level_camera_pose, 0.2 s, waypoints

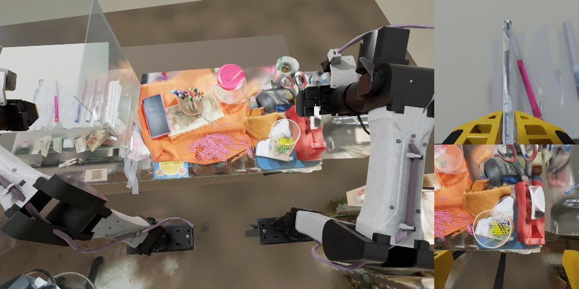R 257 483 307, -4 89 46, 100 1 8, 94. L -478 487 297, -5 75 66, 100 4 2, 8. Camera 798, -1 93 38, 100 1 0
R564621327496589546600501508094 L380622324495575566600504502008

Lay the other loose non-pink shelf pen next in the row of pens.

R564621327496589546600500508094 L388620322496574567600503503000
